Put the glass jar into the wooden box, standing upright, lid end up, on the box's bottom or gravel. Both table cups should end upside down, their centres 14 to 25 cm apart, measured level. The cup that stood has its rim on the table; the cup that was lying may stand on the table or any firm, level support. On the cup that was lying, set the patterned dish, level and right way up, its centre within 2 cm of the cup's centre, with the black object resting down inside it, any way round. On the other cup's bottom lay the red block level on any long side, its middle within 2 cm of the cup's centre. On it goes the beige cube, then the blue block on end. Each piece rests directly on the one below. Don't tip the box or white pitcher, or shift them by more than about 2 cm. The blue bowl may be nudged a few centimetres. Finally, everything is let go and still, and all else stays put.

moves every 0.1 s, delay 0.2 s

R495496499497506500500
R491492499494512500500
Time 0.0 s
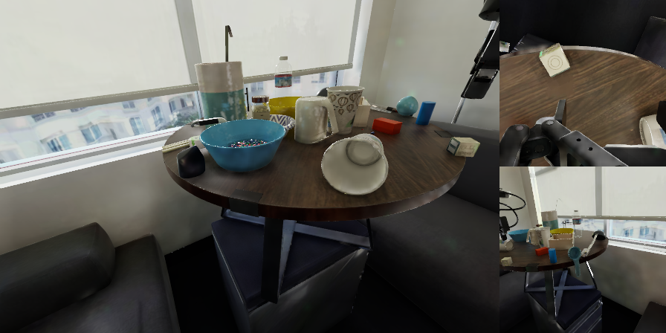C528 R589523336482598493432483428088e663454237

R481494498491519501500
R473496498488522500500
R467501498487524499500
R463505500486525498500
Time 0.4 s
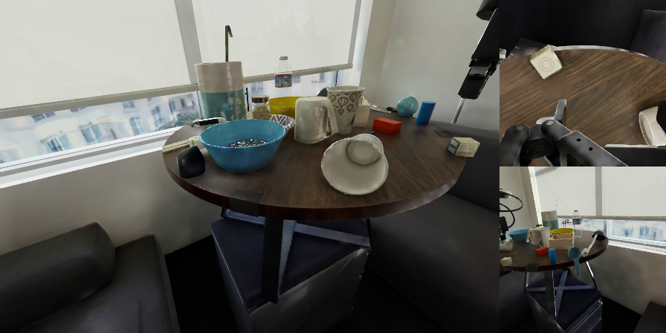C528 R586523335480597490425478437088e662453238

R460508503486526498500
R459509504486526498500
R459508505487526498500
R460507505487526498500
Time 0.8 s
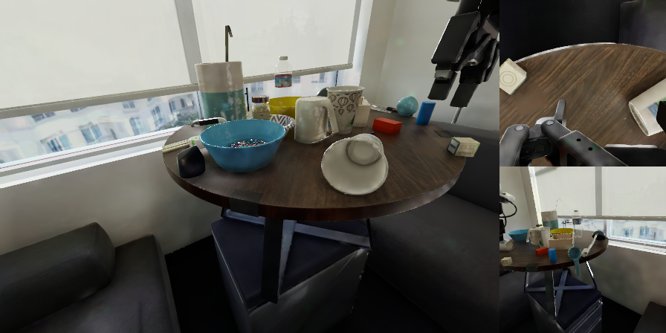C528 R574525333477595482412471463088e656447244

R461505504487526498500
R462504504486526498500
R464503504486526497500
R466501504486525497500
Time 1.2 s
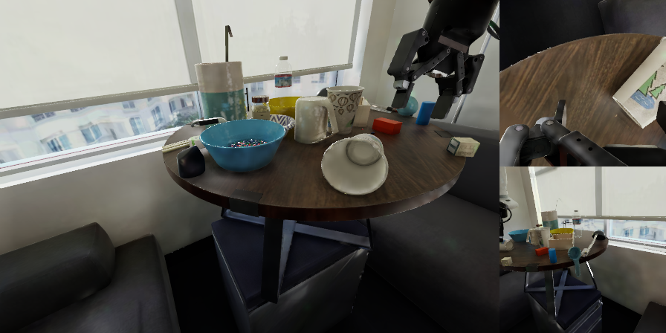C528 R565527332473593476406469486088e650442250

R468500504486525497500
R470498504486525497500
R473497504486525497500
R475496504486524497500
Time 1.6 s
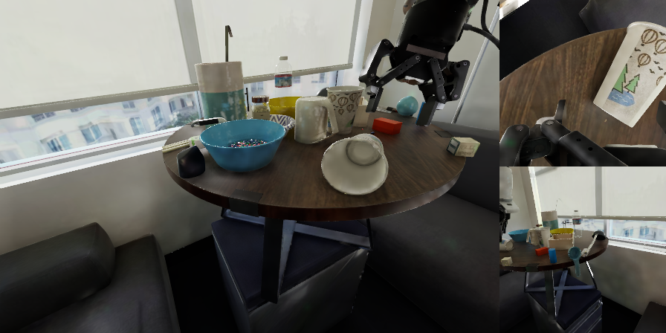C528 R556528331469590470405472513088e644438256

R481496505489519497500
R484497504489518497500
R485497503489518497500
R488496502490516498500
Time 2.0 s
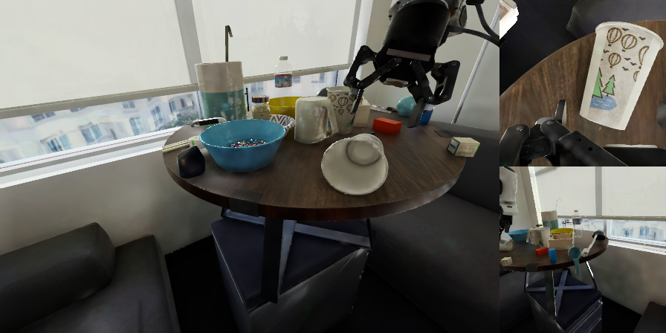C528 R550528332465587466410478536088e641437260

R489499501491514498500
R491501500491513498500
R491503499491513498500
R492504499492511498500
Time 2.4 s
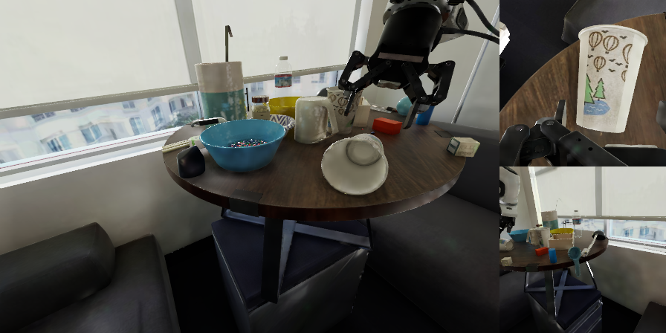C528 R548529332461585463415483551088e639436262

R494503500495508499500
R496501501497505499500
R497499501498504500500
R497498501499503500500
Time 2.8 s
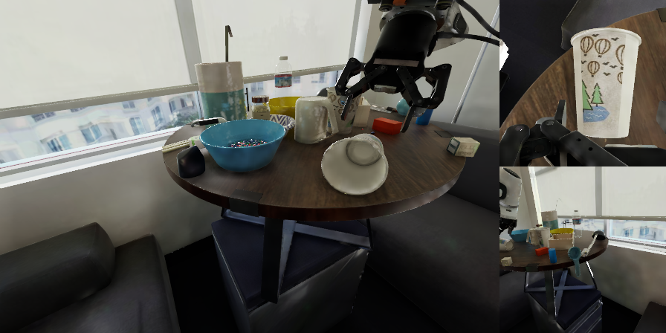C528 R547530331460583461420488558088e637436263

R497498501
R497499501
R498499501
R498499501
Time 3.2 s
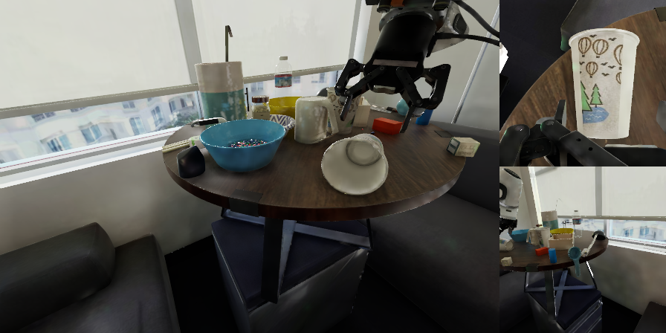C528 R546530331459583461421489560088e637435263

hold
hold
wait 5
R499511499
R498522497500499500500
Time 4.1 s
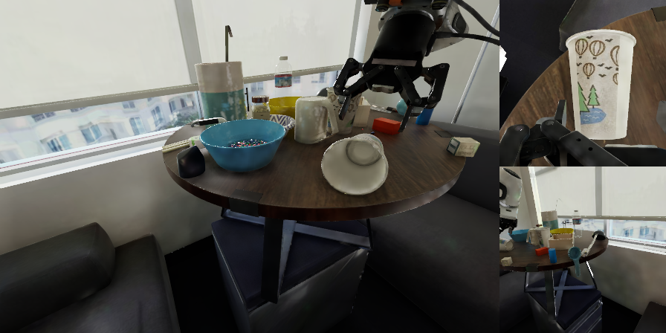C528 R546530331459583461421489561088e637435263

R496532495
R496538492
R496534491
R497528491500497501500
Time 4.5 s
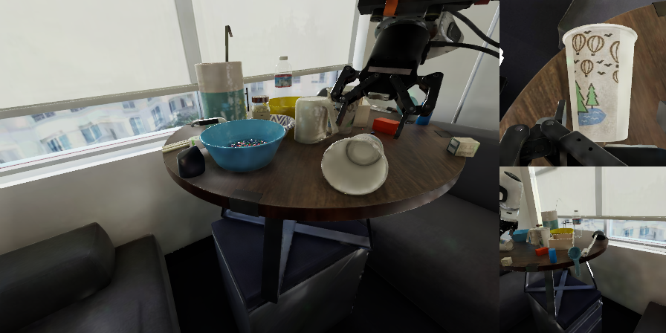C528 R545534332459583462422489562088e635435265

R498519492500497501500
R499513494500497501500
R499509494
R500508495
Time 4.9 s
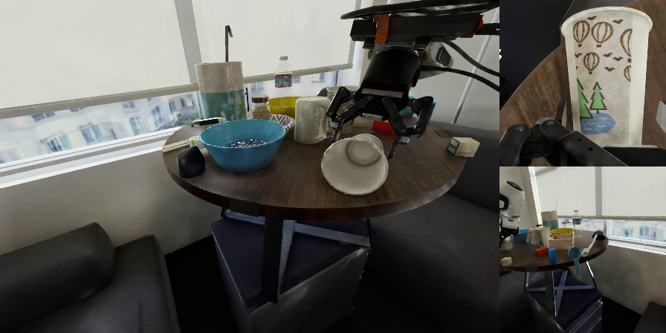C528 R543541330460583461422491561088e633434268

R500506495
R500506495
R500505495501498502460
R500505495501498502460
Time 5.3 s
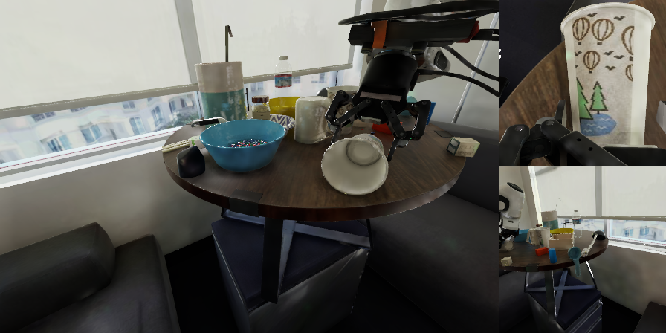C528 R543542330460583461421491561088e632434269

R501505494501498502460
R501505494501498501460
R502495494502496502460
R503486495503495503460
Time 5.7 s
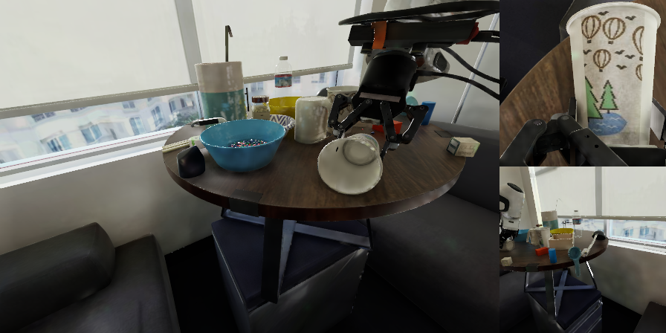C528 R543543330459582461421490561069e632434269

R502480496506490507460
R503474497508486511490
R503473497510483514490
R503474496510481516490
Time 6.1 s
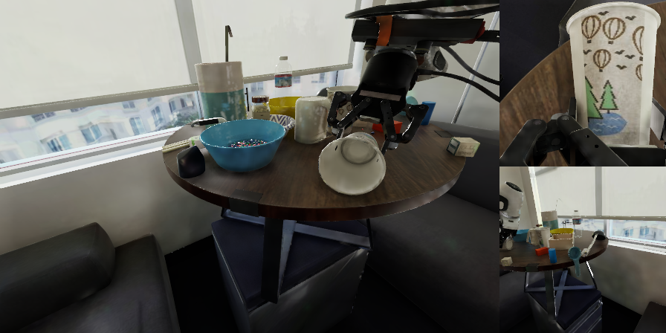C528 R542541330459582461418485555069e633434268

R502477493510480516490
R501480492511480516490
R501482491511480516490
R500483492511480517490
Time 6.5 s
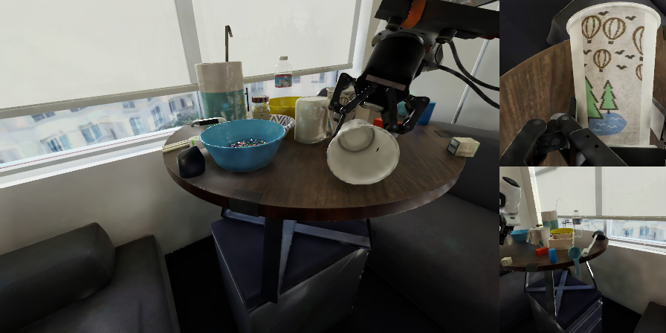C528 R541536330454581463413467536069e637435265

R500485493512480517490
R500486495513481517490
R499487496513481517490
R499488496514482517490
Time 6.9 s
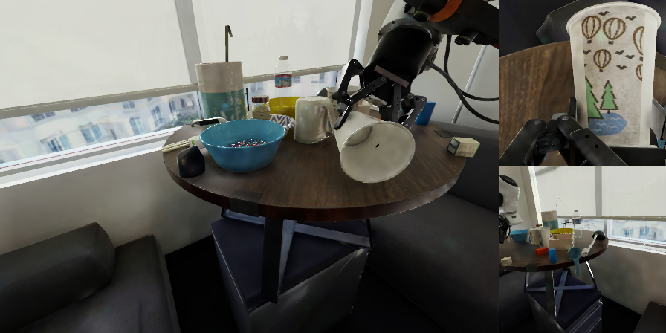C528 R540532328450578462414451513069e641436264

R499488496514482517490
R499489496515482517490
R499489496515482517490
R498489497515482517490
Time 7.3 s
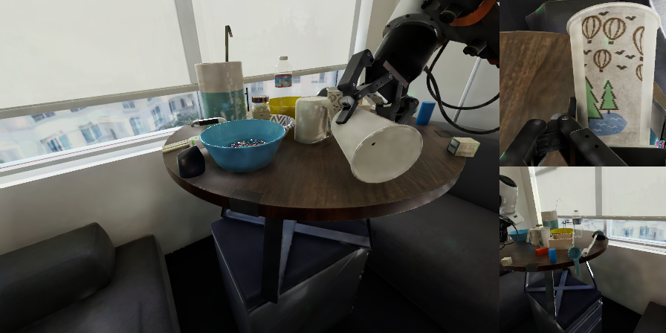C528 R539530327444574462424436487069e644437264

R498489497515483517490
R498489497516483517490
R499490497516483517490
R499490497516483517490
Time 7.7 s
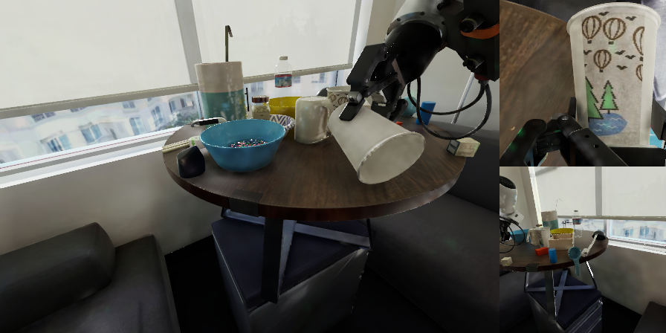C528 R538529327440571463437430467069e647437264

R499489497516483517490
R499489498517483517490
R499489498517484518490
R499489498517484518490
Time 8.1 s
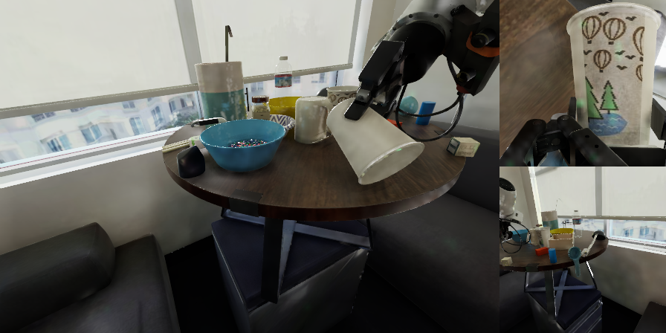C528 R537528326437568463456429446069e650438265

R499490498517484518490
R499490498517484518490
R499490498518485518490
R500490498518485518490
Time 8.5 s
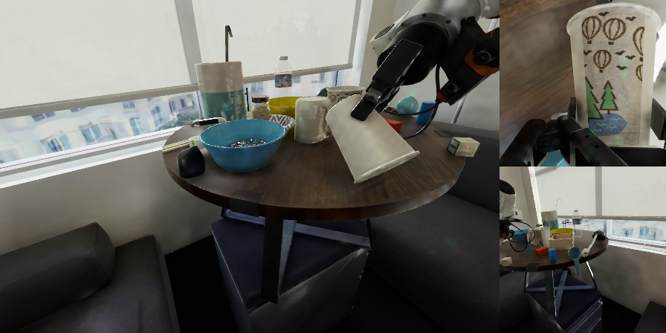C528 R536527325432563463478434428069e653439266

R500490498518485518490
R500489498518485518490
R500490499519485518490
R500490499519486518490e512505501
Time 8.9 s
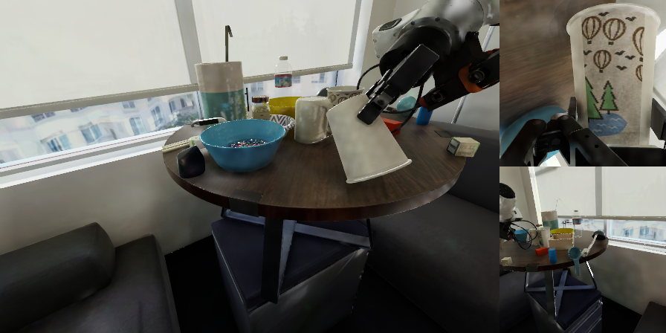C528 R536527325429559462499446416069e656439268

R500491500519486518490e511505502
R500492500519486519490
R500494500519486519490
R500495500519486519490
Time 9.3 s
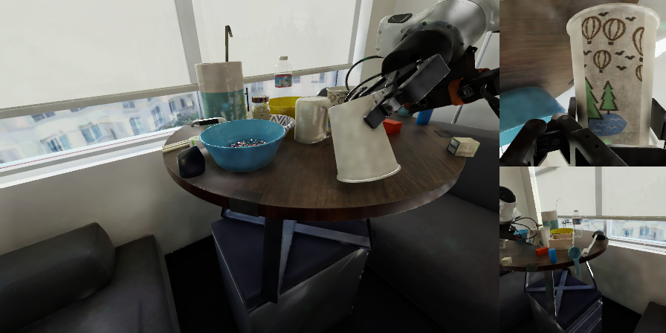C528 R535526324425554462522466409069e658440269

R500497500520487519490
R500500500520487518490
R500502501515491514490
R500504502509495509490
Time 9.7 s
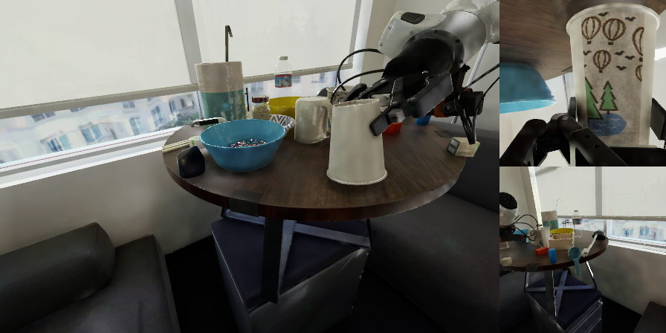C528 R535527324422549461537486408069e659440272

R499504503505498505490
R499505503503499503490
R498503504502499503490
R498503504502499502490
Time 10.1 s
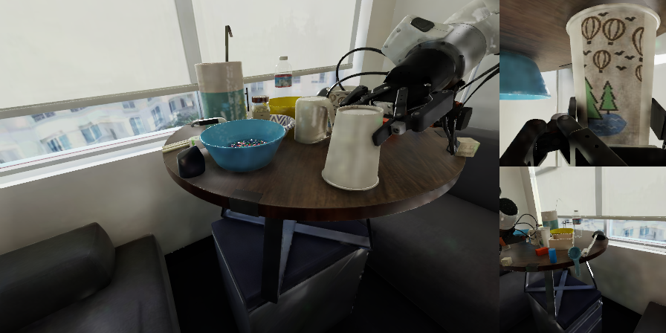C528 R536529323420546461543497410069e660441274

R499504505
R499504505
R499504504
R500503504
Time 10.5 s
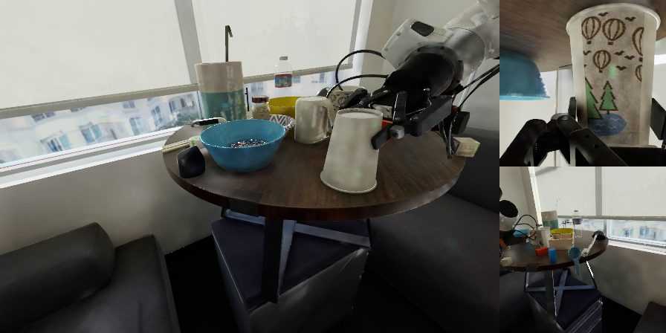C528 R535530323420545461543499410069e660440274

R500503504
R500503504e492497502
R500503504e492497502
R500503504
R500503504
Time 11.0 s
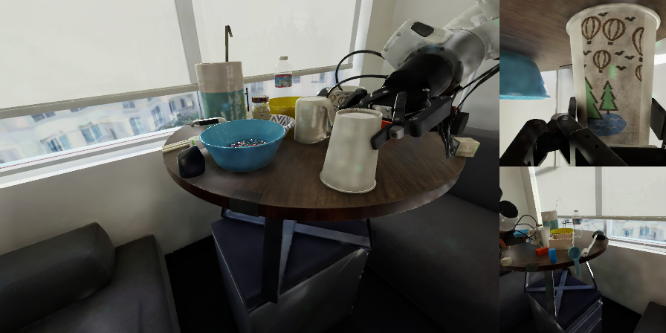C528 R535530323420545461543499410069e660440275

R500503504
R501503504
R501503504
R501503504
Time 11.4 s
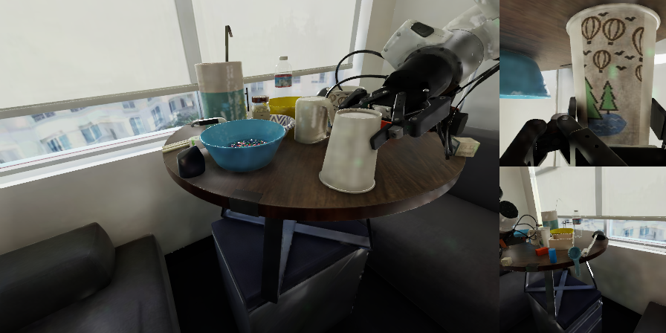C528 R535530323419545461543499410069e660440275

R501503503
R501502502
R500500500500500500490
R500500500500500500520
R500500500500500500520
R506491503500500500520
R512480506500500500512
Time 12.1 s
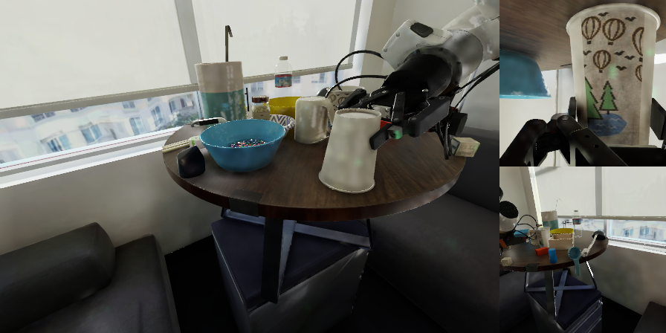C528 R535530323420545461543499410076e659440275

R518468513
R523458517
R524456524
R524458528
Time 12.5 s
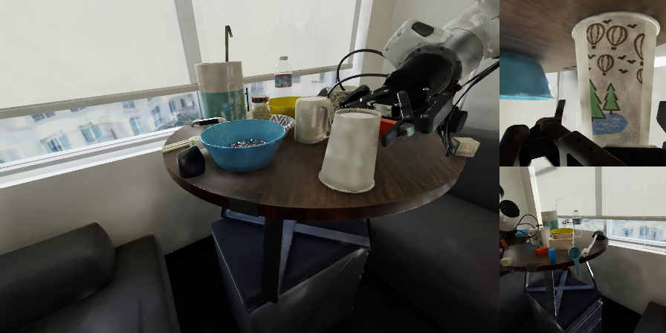C528 R538529326420546462543500410089e659440274

R524465533
R523471535
R522476538498497498500
R521481540498495497500
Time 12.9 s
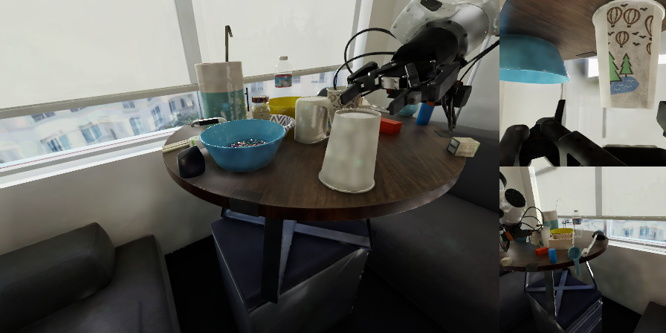C528 R543520335419545463542502409089e660441271

R519485543499492495500
R518488544500490494500
R517491545502488493500
R516493546503487493500
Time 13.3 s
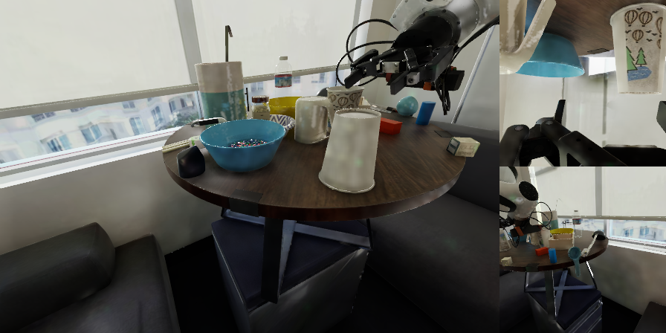C528 R549515347420545461544502410089e656439276

R516494546503486493500
R516495546503486493500
R517496547503485493500
R517497547503485492500
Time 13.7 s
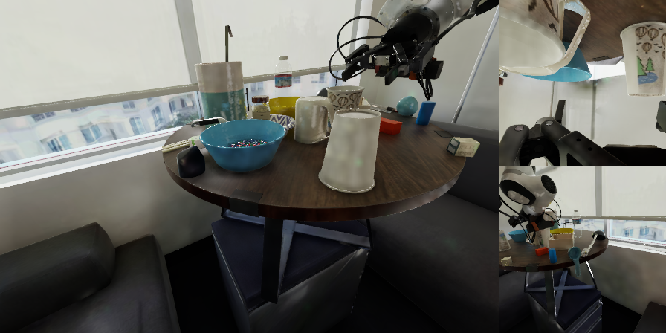C528 R553514360425549455553503415089e644436286

R517498548503484492500
R516498548503484492500
R514498549502484493500
R514499548502485493500
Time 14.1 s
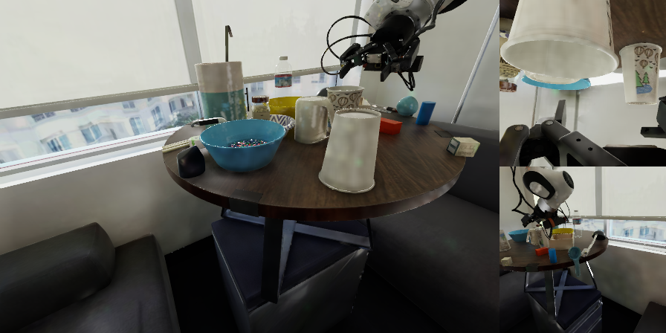C528 R558514372434554448564504423089e627436298

R512498538500488495500
R512498534500489495500
R511495529500490496500
R510492526500491497500
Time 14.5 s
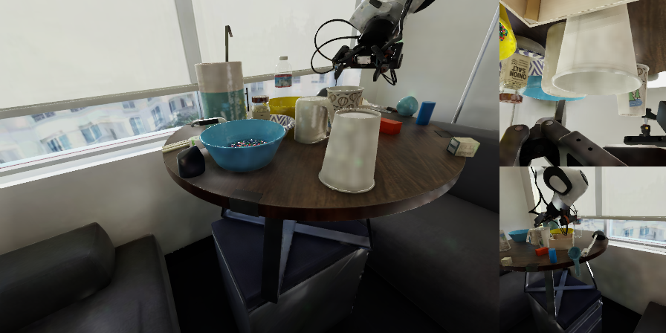C528 R561517384444559442574503433089e609443312

R509490523500492498500
R508488516499495498500
R506489512499496499500
R505489509498497499500
